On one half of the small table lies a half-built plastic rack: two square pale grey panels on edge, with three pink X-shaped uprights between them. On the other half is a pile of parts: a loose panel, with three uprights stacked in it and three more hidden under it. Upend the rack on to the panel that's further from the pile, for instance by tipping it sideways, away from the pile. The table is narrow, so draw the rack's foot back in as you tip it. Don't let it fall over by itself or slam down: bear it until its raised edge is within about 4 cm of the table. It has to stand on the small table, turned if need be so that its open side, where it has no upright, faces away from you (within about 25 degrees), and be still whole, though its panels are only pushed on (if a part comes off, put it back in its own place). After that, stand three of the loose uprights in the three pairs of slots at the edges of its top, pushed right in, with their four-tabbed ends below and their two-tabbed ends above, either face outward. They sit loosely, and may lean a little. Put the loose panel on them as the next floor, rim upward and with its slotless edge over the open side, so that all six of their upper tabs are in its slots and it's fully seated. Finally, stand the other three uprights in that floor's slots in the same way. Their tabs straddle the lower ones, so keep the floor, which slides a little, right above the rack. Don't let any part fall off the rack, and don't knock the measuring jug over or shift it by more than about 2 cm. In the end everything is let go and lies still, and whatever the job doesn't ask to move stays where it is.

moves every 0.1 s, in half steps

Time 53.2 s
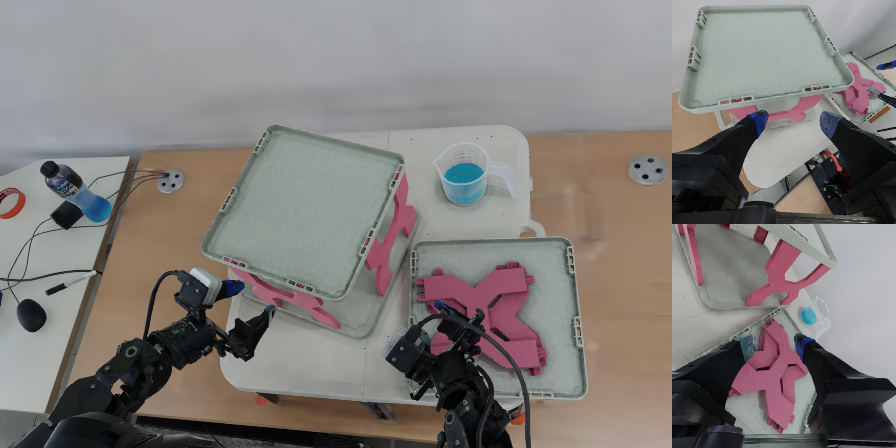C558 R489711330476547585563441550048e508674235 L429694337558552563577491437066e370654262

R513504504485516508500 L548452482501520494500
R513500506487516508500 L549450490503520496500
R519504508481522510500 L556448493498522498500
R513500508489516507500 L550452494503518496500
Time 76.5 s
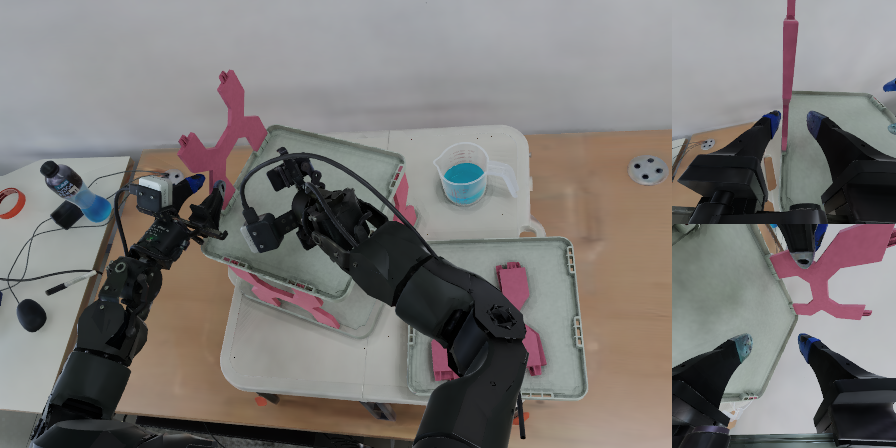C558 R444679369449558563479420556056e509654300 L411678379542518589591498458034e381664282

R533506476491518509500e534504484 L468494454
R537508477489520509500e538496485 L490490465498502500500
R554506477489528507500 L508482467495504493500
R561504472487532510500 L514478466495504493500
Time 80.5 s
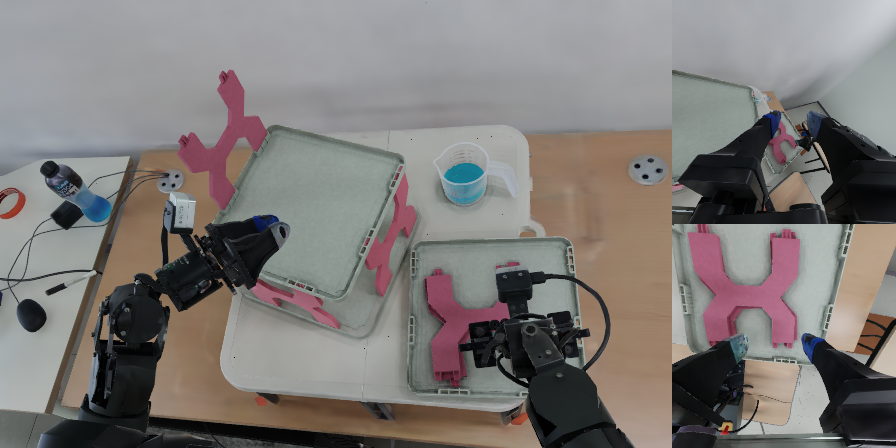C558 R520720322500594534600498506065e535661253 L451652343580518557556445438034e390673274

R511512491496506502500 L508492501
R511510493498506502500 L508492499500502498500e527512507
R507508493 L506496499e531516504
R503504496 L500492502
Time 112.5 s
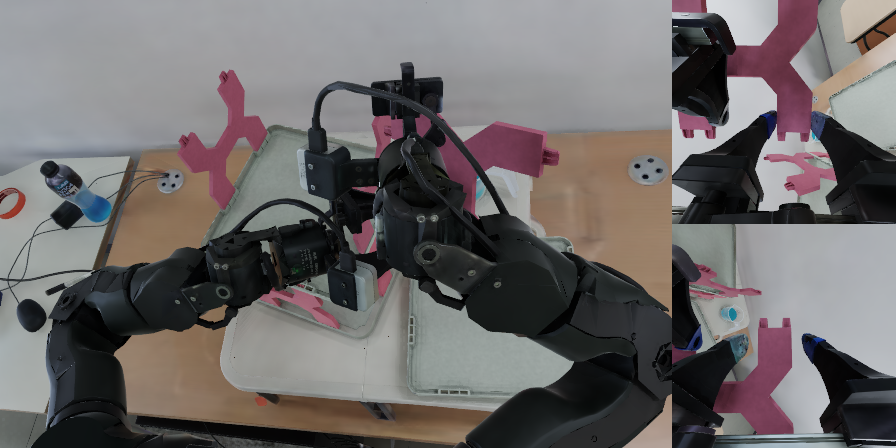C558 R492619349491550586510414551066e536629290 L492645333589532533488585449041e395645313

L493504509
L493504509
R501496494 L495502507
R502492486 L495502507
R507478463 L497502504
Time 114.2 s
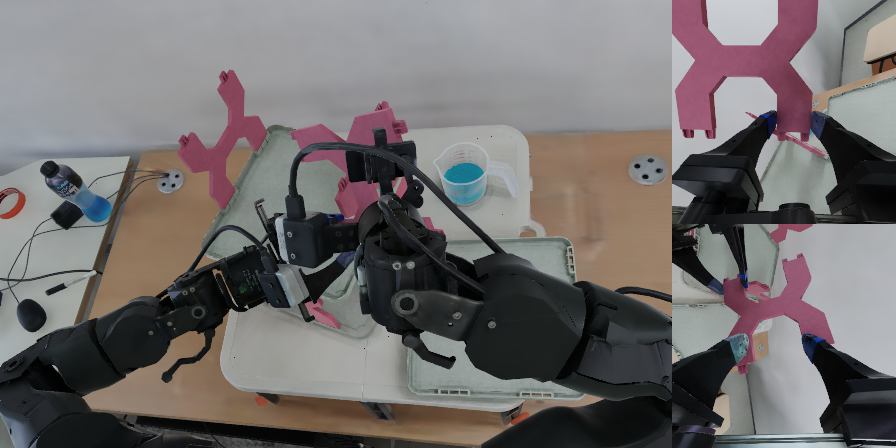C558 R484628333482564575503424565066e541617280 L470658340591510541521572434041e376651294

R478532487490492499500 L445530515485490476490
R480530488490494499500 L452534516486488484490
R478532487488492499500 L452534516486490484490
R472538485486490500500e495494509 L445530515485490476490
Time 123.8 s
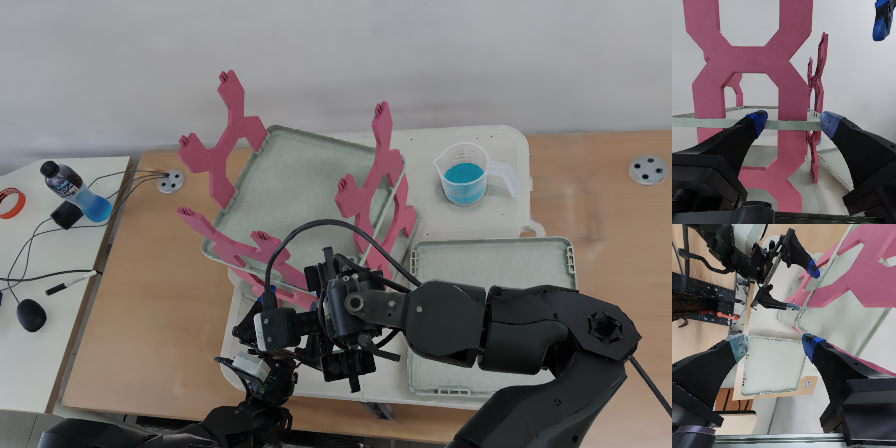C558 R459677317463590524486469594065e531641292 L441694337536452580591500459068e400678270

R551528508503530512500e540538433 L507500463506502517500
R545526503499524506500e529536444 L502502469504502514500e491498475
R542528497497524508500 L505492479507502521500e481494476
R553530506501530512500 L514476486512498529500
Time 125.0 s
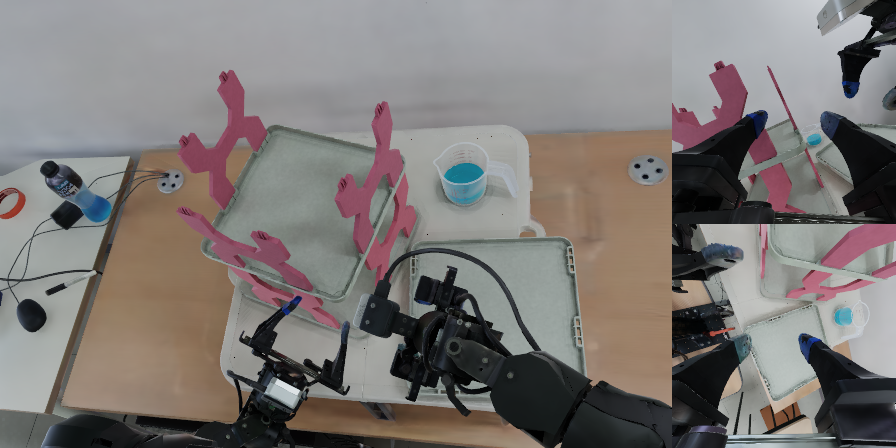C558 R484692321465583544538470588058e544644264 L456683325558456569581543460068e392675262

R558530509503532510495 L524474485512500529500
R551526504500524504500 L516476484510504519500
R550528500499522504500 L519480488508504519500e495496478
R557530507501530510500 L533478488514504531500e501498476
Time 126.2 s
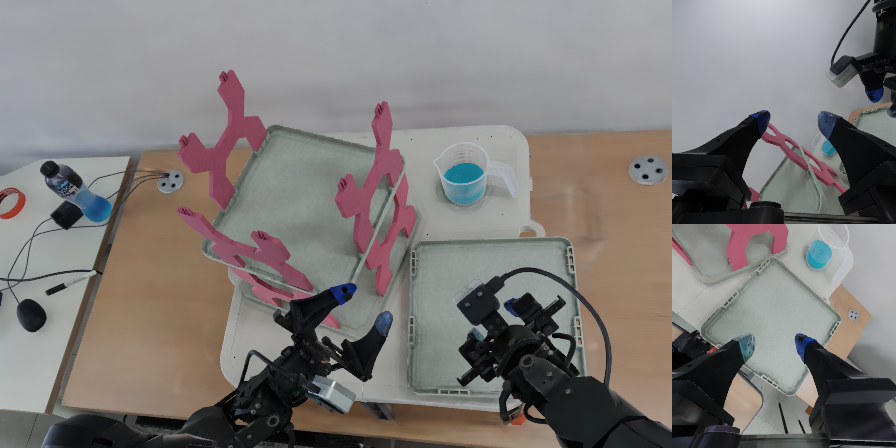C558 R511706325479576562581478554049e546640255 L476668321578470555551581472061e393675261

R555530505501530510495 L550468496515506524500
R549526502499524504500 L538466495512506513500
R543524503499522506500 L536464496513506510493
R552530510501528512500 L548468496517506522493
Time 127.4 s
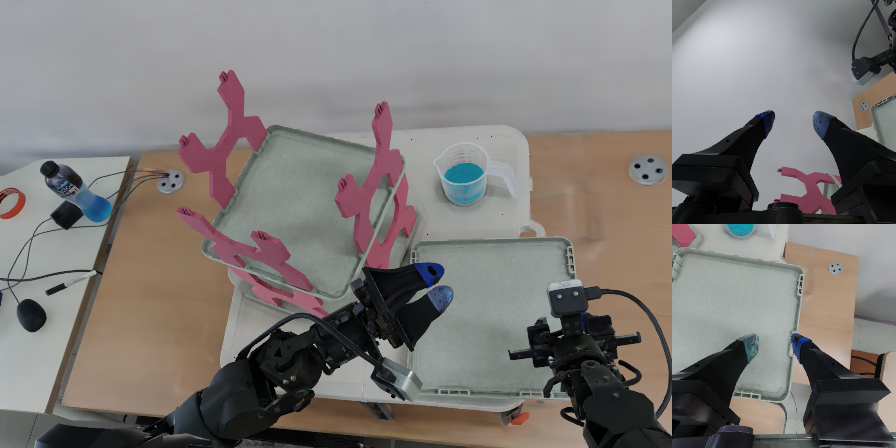C558 R537721329499573569600494507039e543648255 L500653320591493541511599492049e408679280

R521510503500510502495 L516482498507502507500
R521508505502512504495 L518486498505502509500
R523510505502512504500 L520480498507504505500
R517508504500508504500 L516486496507502505500
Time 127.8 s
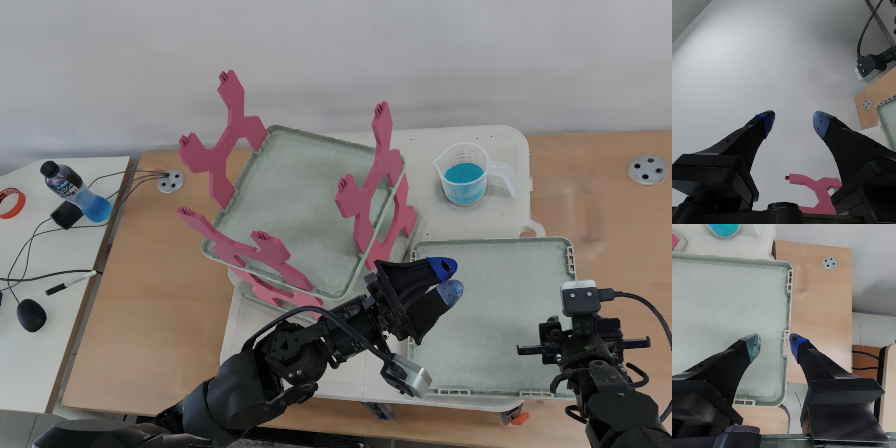C558 R540724329502573569600497500035e542650255 L503651320592496539506600496049e412678284

R514508502500508504500 L514490498505502505500
R517504504502508502500 L514492496503502506500e504488532
R515504504502508502500 L512490499505502505500e502486536
R515506504500508504500 L510496499507502507500
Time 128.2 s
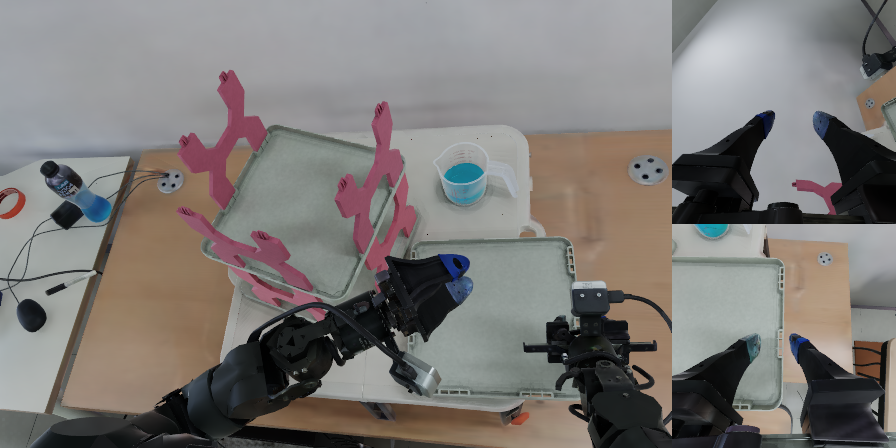C558 R543725329504572569600498496035e542651255 L506648319593498538503600499049e413676288

R509504505 L504502501503500506500
R504500503e495510493
R501496506e495508493 Le497494510
Le495494511
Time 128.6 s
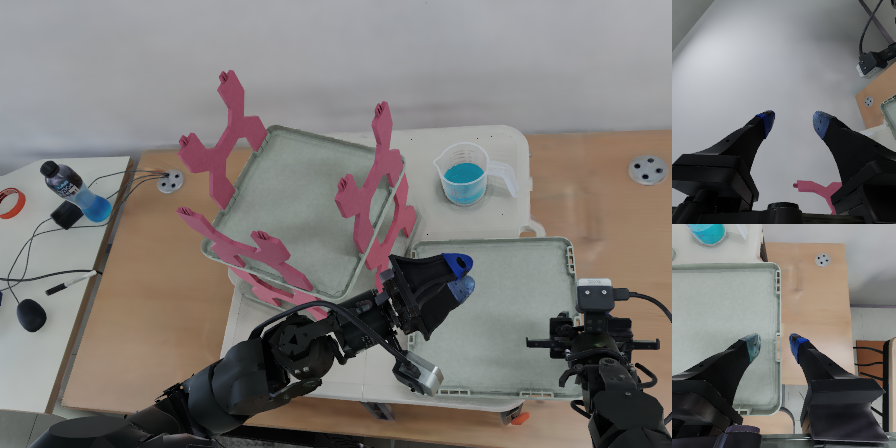C558 R544725330505572569600500493035e541653255 L507648319593500537501600500049e414676290

hold
L496506502
L498504502
L498504502
L498506502
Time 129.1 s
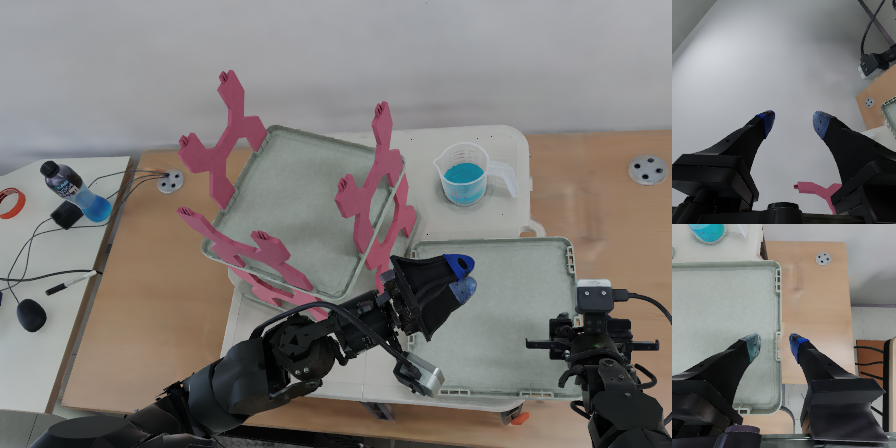C558 R544725330505572569600500493035e541653255 L507648319593499537501600500049e414675290

L496504502
L497506504
L498502502
hold
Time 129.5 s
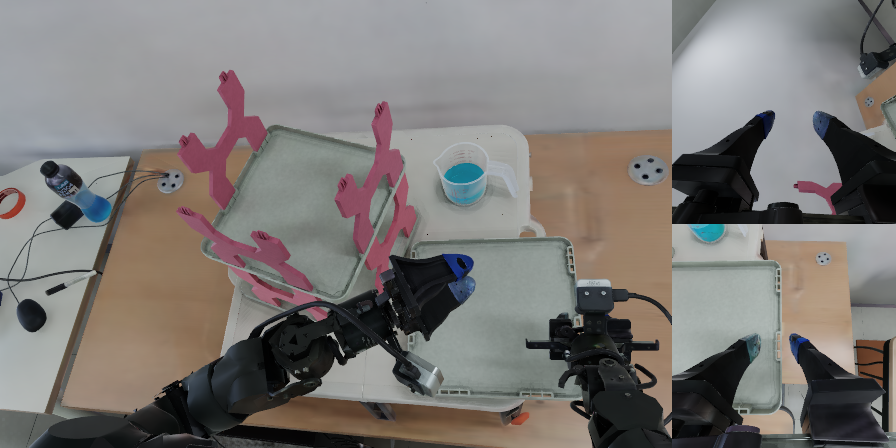C558 R544725330505572569600499494035e540653255 L507648319593500537501600500049e413675290

hold
R502522500
R502542502
R500530504
R499520506
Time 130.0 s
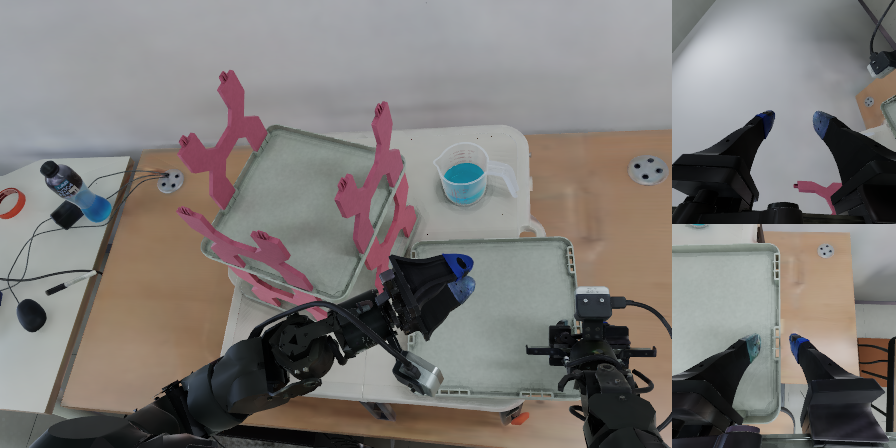C558 R544731330505573568600500493035e538657257 L507648319593500537501600500049e413675290

R501516508
R500524504
R500524504
R500514504
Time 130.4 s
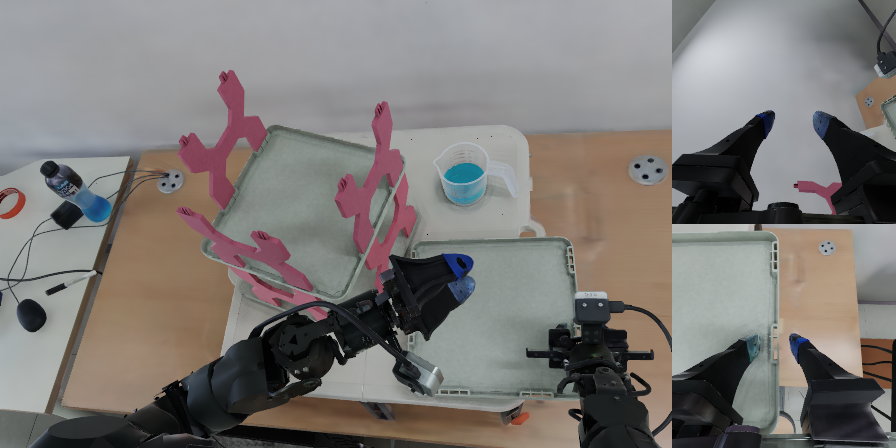C558 R544736329505573568600500493035e536660258 L507648319593500537501600500049e413675290

R501502506502502498465
R501496508504502498465
R499496506502500500480
R499496504502500500491
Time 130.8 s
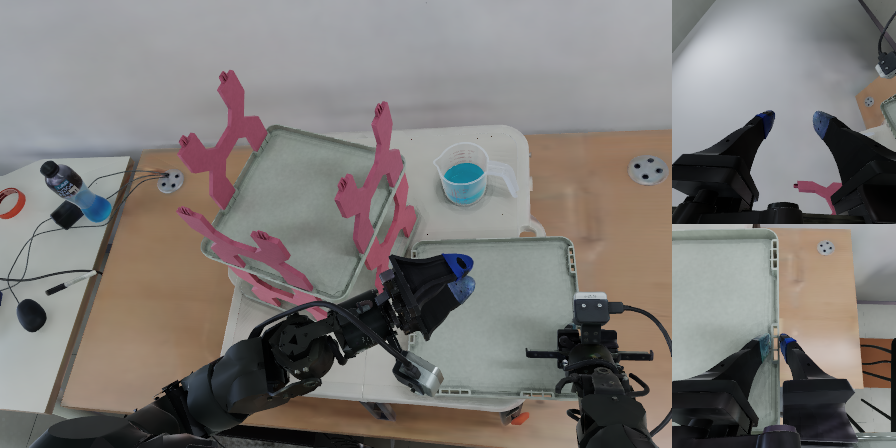C558 R545737330506573568600499493010e536660259 L507648319593500537501600500049e413675290

R499496504502500500491
R500496504502500500491
R500490504
R500482502
R500474502
R504468500
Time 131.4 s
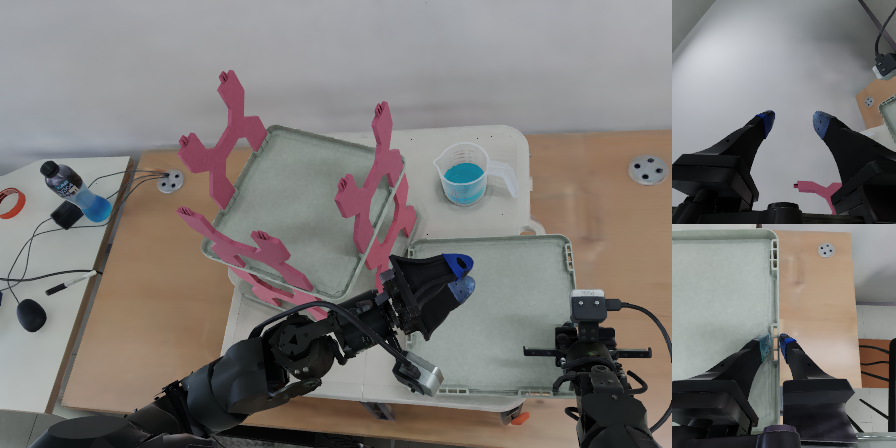C558 R544734330506573568600498493010e537659258 L507648319593500537501600500049e413675290

R504476500
R502488502
hold
hold
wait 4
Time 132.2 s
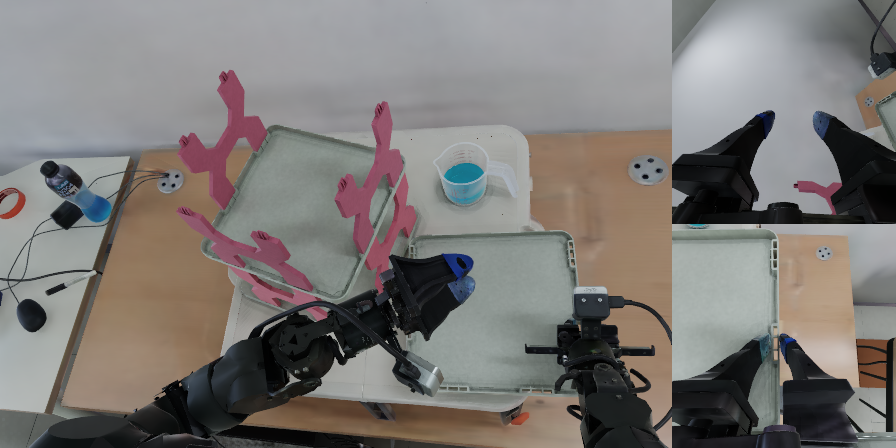C558 R544732330506572569600498493010e538657257 L507648319593500537501600500049e413675290

hold
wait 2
R498476500
R500454500
R509432507502506500491
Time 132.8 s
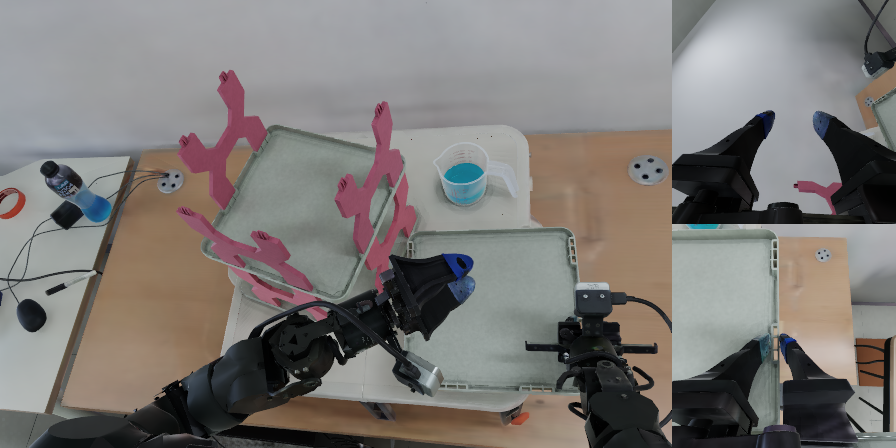C558 R544726330506573568600499492010e540653255 L507648319593500537501600500049e413675290

R516422512500514500491
R522408517500520500491
R525400523502522498491
R528392527504524498491e510472487
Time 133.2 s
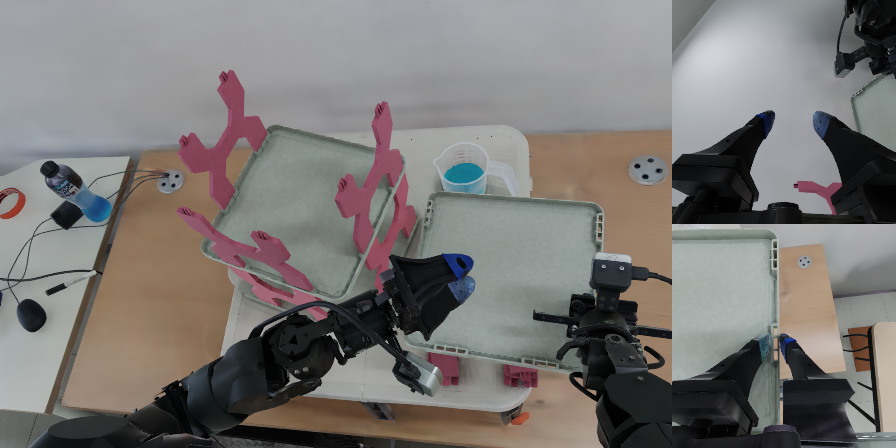C558 R549709332517574565597499476010e544644253 L507648319593500537501600500049e413675290

R528392527504524498491e506480487
R529394527506524497491
R529398523502524500491
R525392525504522500491
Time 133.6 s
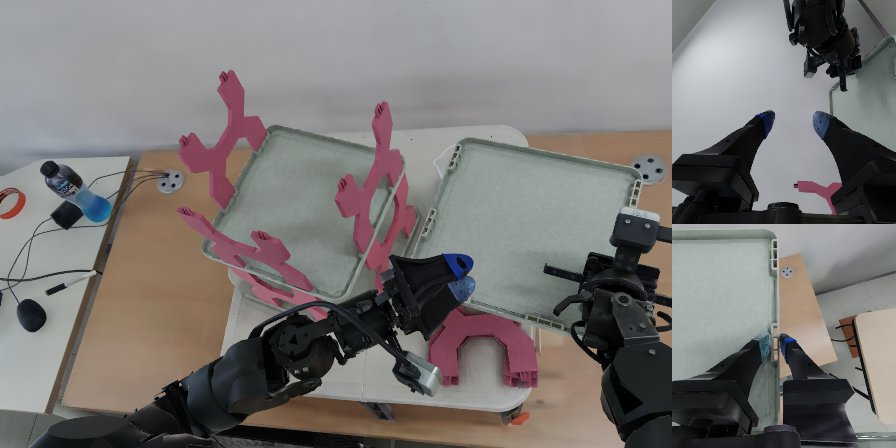C558 R554690336527575561592499460010e545641253 L507648319593500537501600500049e413675290

R522384528508518497491e499500512
R515386522506512497491e499504512
R508388519508508499491
R496392515
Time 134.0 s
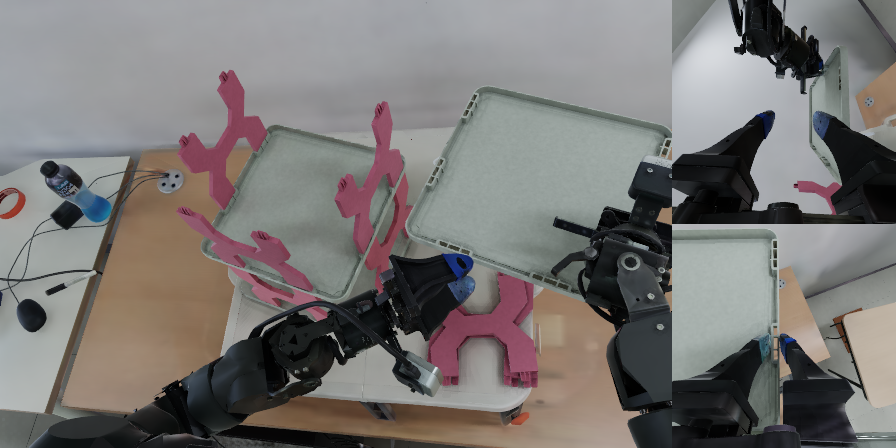C558 R556670339532574559589498454010e546639255 L507648319593500537501600500049e413675290

R496388513506498499491
R497386510506494497491
R497386510506494497491e498494536
R497428508506498499491e497500529
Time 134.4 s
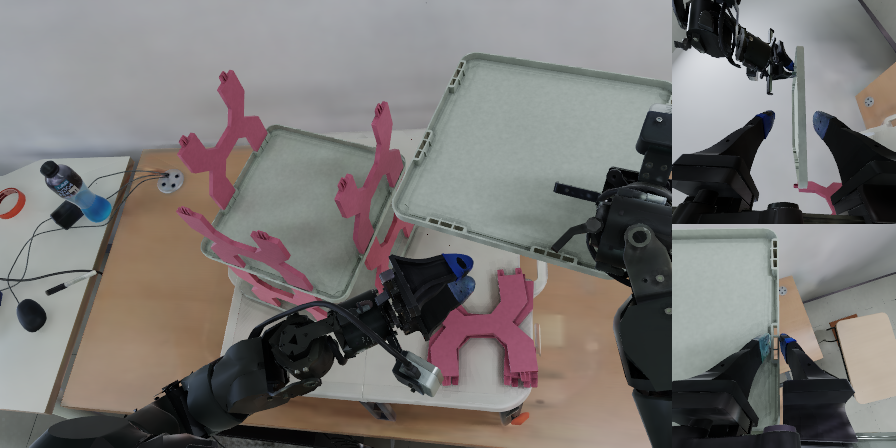C558 R555650340531573561591497458010e546637260 L507648319593500537501600500049e413675290

R497468510508500501491
R500496504
hold
hold
hold
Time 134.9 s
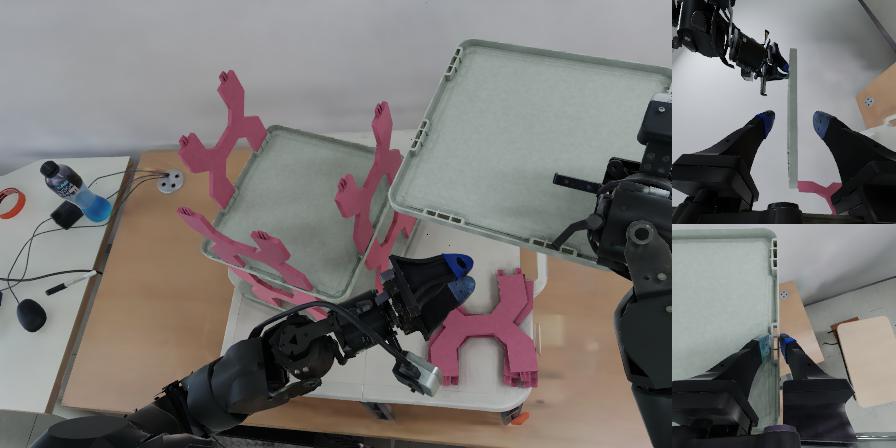C558 R555648340530572562591497459010e546637261 L507648319593500537501600500049e413675290

hold
hold
hold
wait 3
L510502513
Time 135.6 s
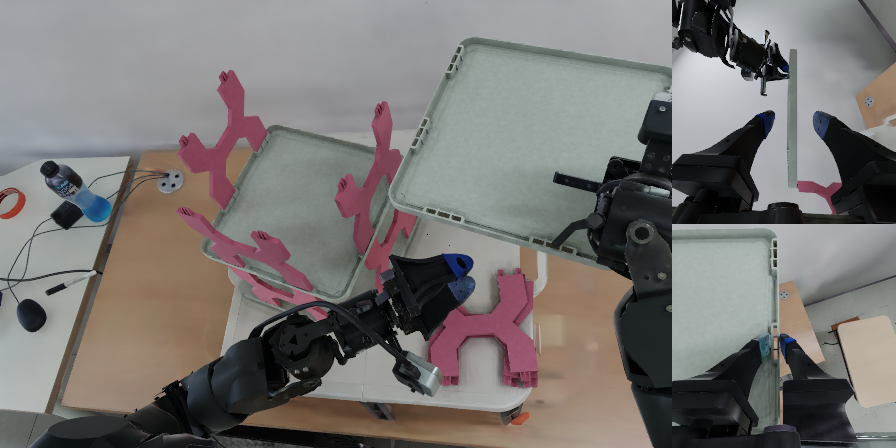C558 R555648341530572562591498458010e546637261 L507648319593500537500600500049e414675291

L521504524
L528502529500498498500
L531492524
L525484509497502494500e517486524
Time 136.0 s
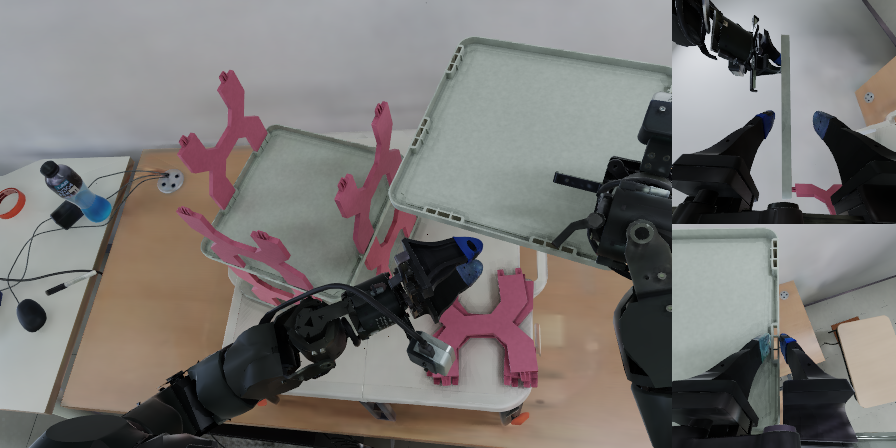C558 R555648341530572562591498458010e546637261 L510651326592502540499600499049e416674294

L521486509497500494500e513484527
L523490509
L520498512
L518490500
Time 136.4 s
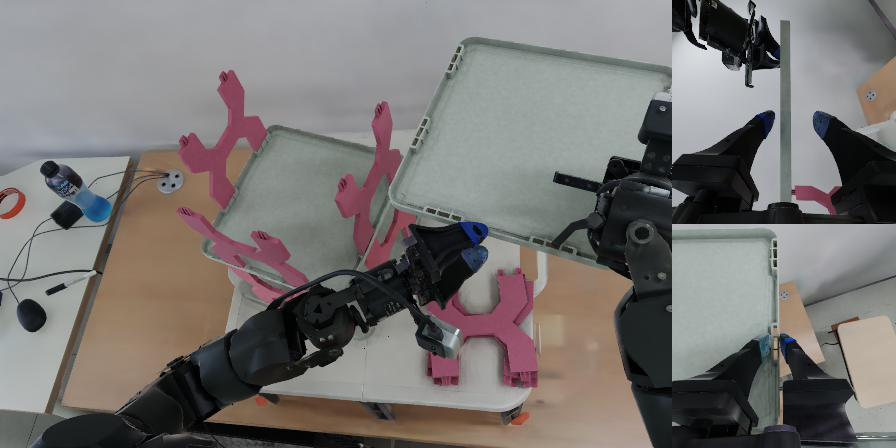C558 R555648341530572562591498458010e546637261 L512651330591502541498600499049e417671298

L520484496499504494500
L520484500499504494500e510488517
L518486502499504494500e511484521
L516490502
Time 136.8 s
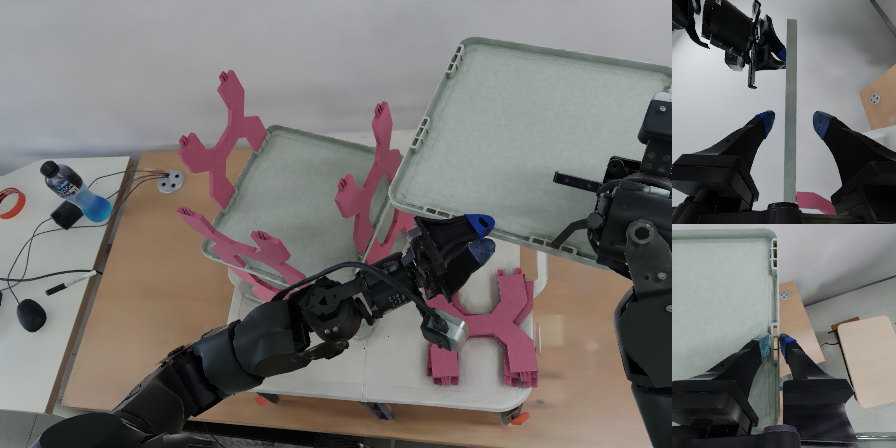C558 R555648341530572562591498458010e546637261 L514650331592500540501600499049e417669300

L513496504
L512494499500502498460
L511490493500504498460
L511488489500504496466
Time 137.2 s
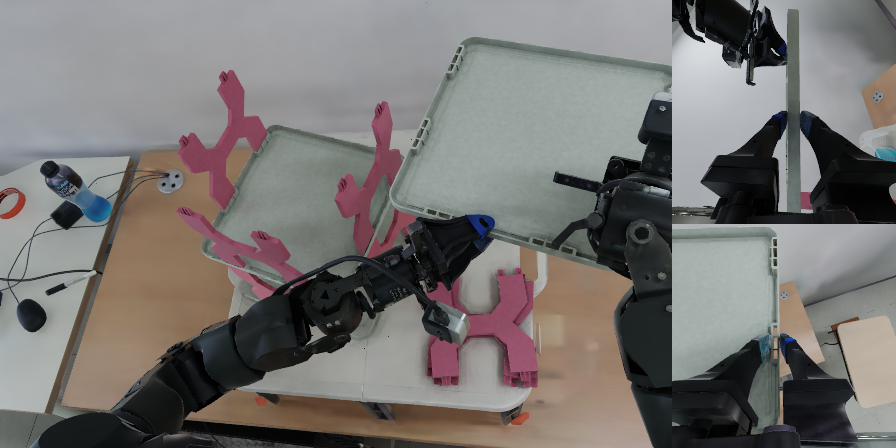C558 R555648341530572562591498458010e546637261 L514650333591499541501600500015e418668301

L511494489498504498485
L511494489498504498487
L511494489498504498487
L511494489500502498487
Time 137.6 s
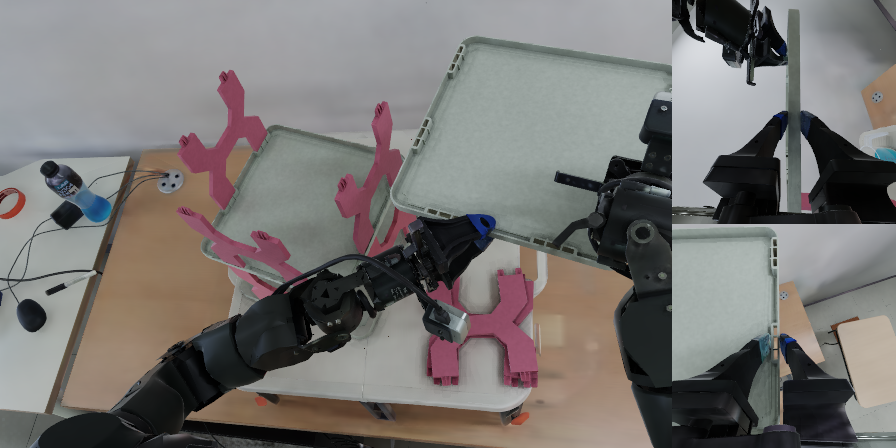C558 R555648341531572562591498458010e546637261 L514650333591500541501600500014e418668301

L509494489
L507496489
L505496491
L503496492
L503496492
L503496494
L503498494
L503498494
L503498494
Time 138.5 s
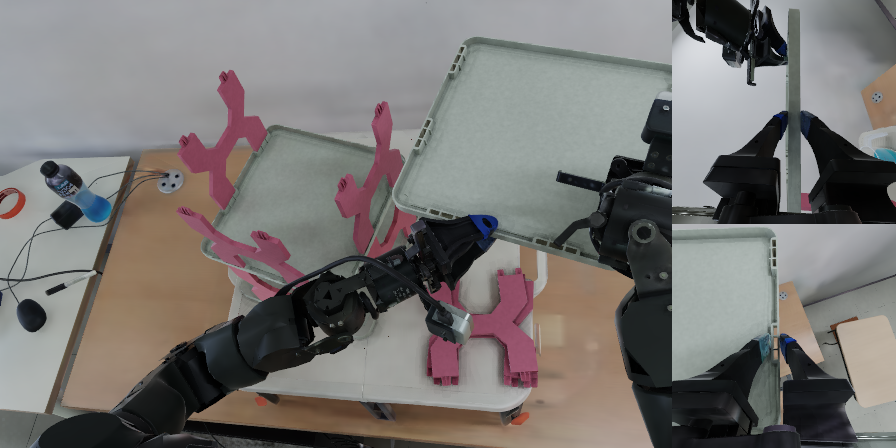C558 R556648340531572562590498457010e546637261 L515650333591500541501600499014e419669301

L501498494
L501498496
L501500496
L501500496
L501500496
L501500496
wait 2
R498502500500500500525
R498502500500500500525
R500502500498498498518 L497500508
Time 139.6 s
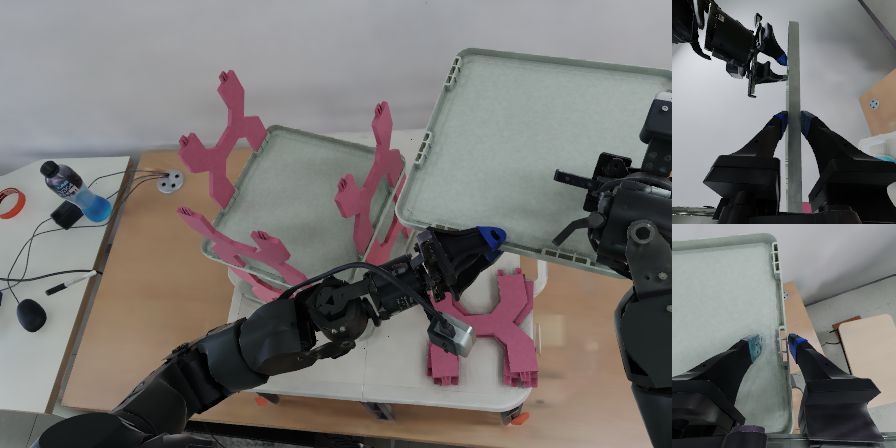C558 R555648341530572562590499457033e546637261 L516650329593500536501600499014e419669301

R506502499 L489498526500492500490
R506500499 L491500523500492500490
R504500498 L491500521500492500490
R504502498 L494500515
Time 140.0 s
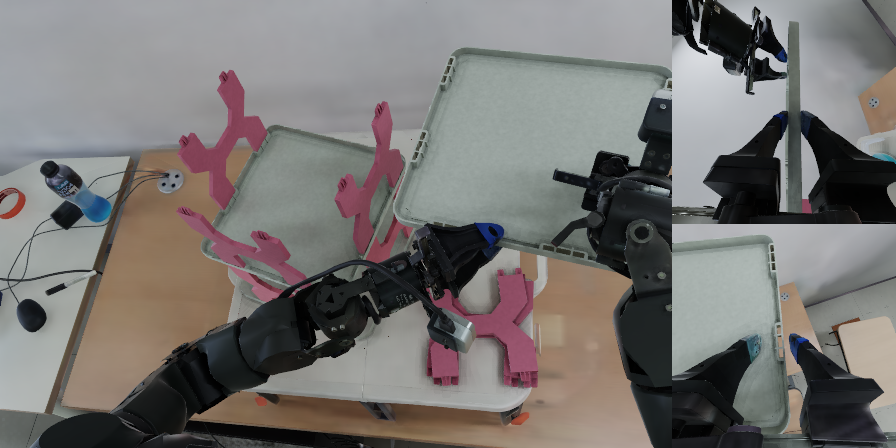C558 R555647341530572563591499458034e546637261 L516650330592500538501600498014e419669301

R504498498 L495500509
R502492498 L497500506
R506468501502500502500 L497500506
R509452507504498501500 L497502504
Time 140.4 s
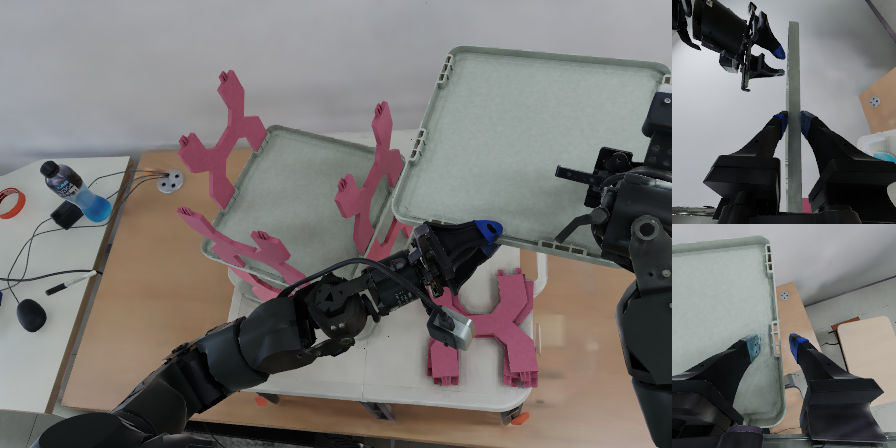C558 R555644341530572563591499458034e546637262 L516650331592500539501600498014e418669301

R526444517515496504500 L470490506e469490512
R537450524521492507500e502484502 L444476507e447488513
R530468516515496506500e503484496 L453482508
R521480509513496506500 L451484508
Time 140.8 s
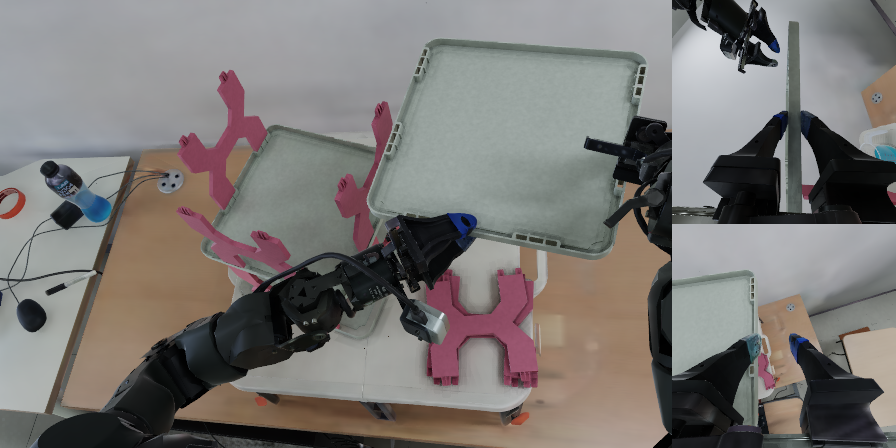C558 R560636345523566571593507463034e546635263 L508646332592499539502600498014e412667302

R512486513519490508500 L438482506
R515492506515494506500 L443484511
R494510499513494506500 L443490511
R469522498519490508500 L436492506
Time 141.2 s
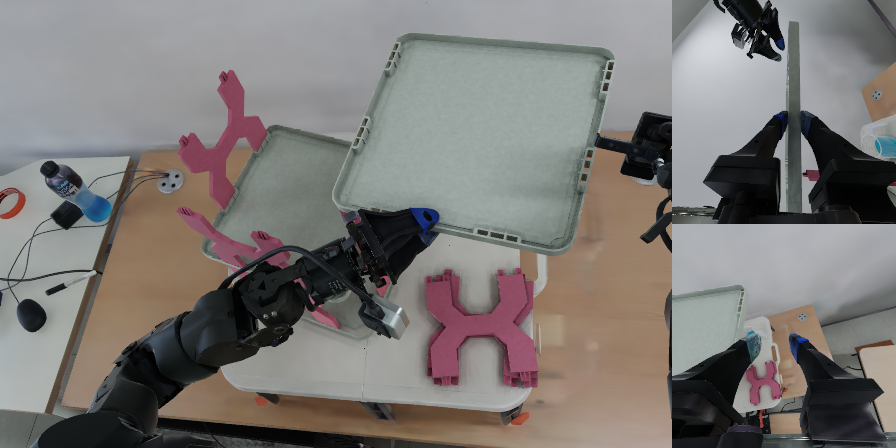C558 R559635347514556582594518472034e547635259 L498642333592499538502600498013e403666302

R467532494515490506500 L431492513500496504490
R462544489511490505500e493530463 L431492515
R446550491515488506500 L429492509
R430560490517486510500 L423492514502496502490
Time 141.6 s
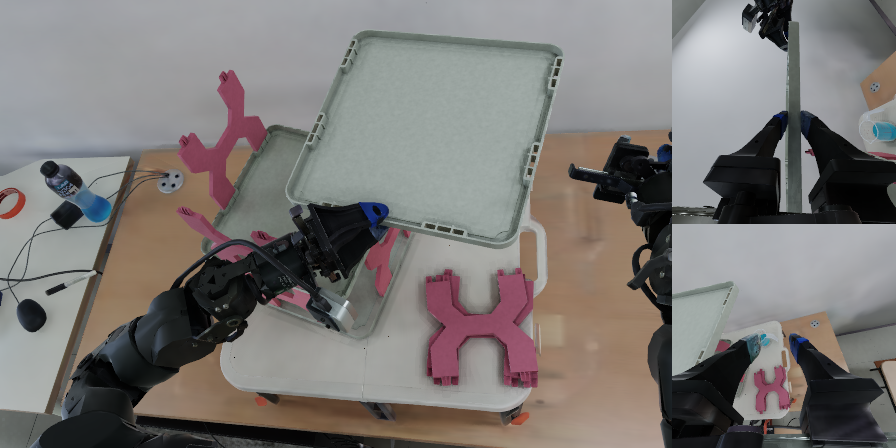C558 R551640346506546589595524481034e545640252 L484639335592499540501600499013e392663299

R450550490511490507500e471586492 L451496510
R454546490509490509500e461586497 L453498508
R447530494519490508500 L440494507
R433540492521488509500 L424492518500494504490
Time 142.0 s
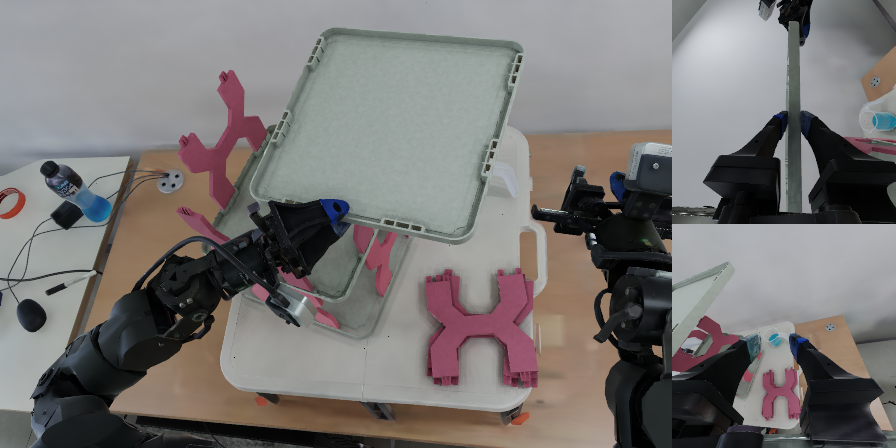C558 R541648344498536593595530491034e538656249 L474638337592499540501600499013e383659294

R457532493511492507500 L449496512500494504490
R459530491508492503500e459548491 L453498508
R447524492516492498500e448552484 L440498507
R428534491519490504500 L424498520
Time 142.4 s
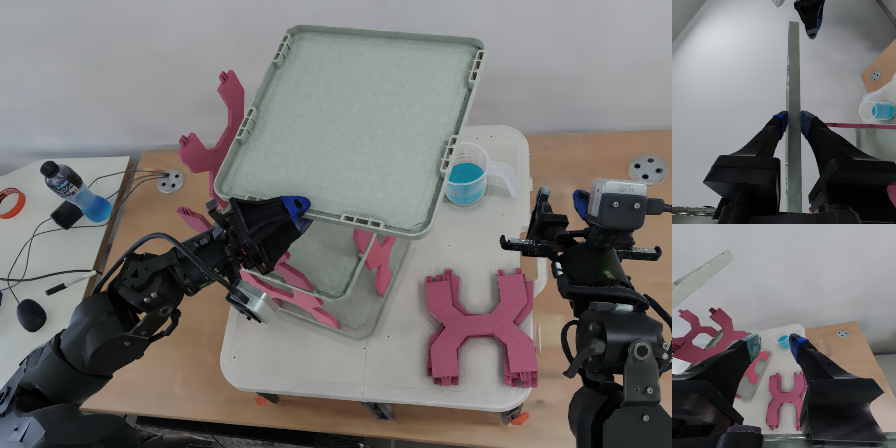C558 R531653343493525596595531499034e530665246 L463636338592499540501600500013e375653289

R453526492510492503500 L448502517499496504490
R454526488508494499500 L450506516
R444520487515494492500 L439506516
R424530485515490494500 L425508525
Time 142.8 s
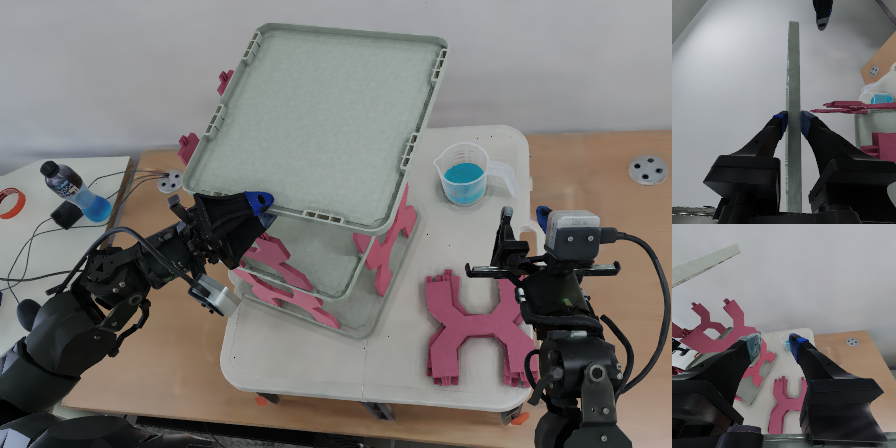C558 R521657341489516598596527506034e523669241 L453636341592499540501600500013e369647284

R448524488508494497500 L448508521499494504490
R450520488507494495500 L452510518
R440516487513494490500 L442510519500500502490
R421526482513492490500 L427514529
